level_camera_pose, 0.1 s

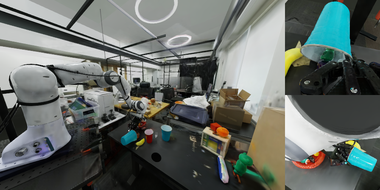R -128 504 650, -44 57 -69, -88 -11 46, 8. Camera 559, 0 21 98, 100 1 0
R468626412456557431412489546008

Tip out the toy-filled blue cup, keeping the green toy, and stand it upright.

R466626410456556430412489547000
